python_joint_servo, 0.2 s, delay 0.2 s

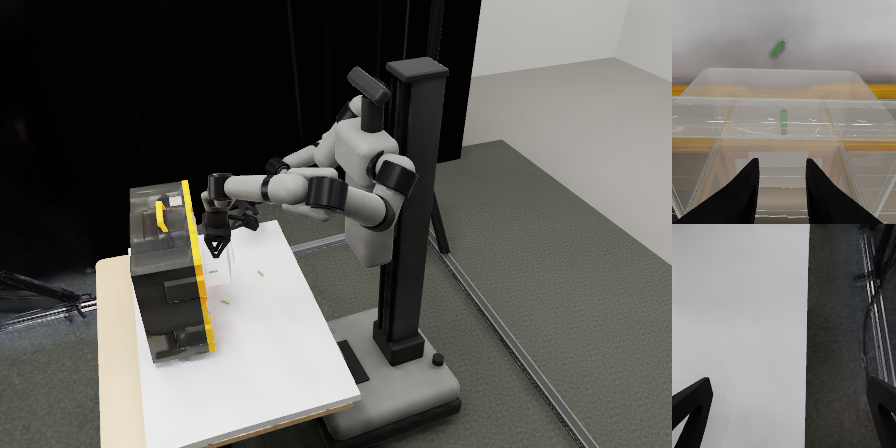R joints 59 63 50 -149 63 39 19, 375 -338 64, 76 -11 -65, 3 -98 19, 89. L joints 51 167 89 -101 14 -38 -64, 483 0 193, 15 0 -99, 12 99 1, 27. Torso joints 446. Base. Camera 664 1278 1137, -32 -76 -56, -92 38 0
right.servo_j([1.026, 1.094, 0.871, -2.605, 1.102, 0.672, 0.325])
right.gripper.move(0.089)
left.servo_j([0.882, 2.916, 1.556, -1.756, 0.253, -0.659, -1.118])
left.gripper.move(0.027)
torso.move(0.446)
base.move(0.000, 0.000, 0.000)

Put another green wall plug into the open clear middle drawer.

left.servo_j([0.768, 2.841, 1.593, -1.873, 0.326, -0.674, -1.130])
left.gripper.move(0.028)
